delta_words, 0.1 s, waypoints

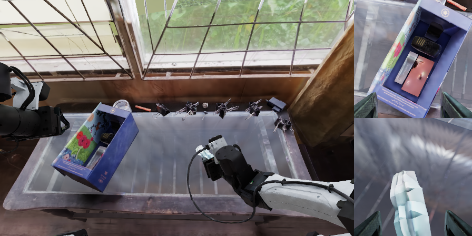R 89 657 295, -33 63 70, 90 -1 43, 60. L -349 407 279, -4 88 48, 99 -3 13, 60. Camera 709, -5 81 58, 100 6 0

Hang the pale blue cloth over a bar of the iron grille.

R left 3 down 6 tipnear 13 ccw 11 tipright 7 open 1 L right 0 tipaway 0 open 1
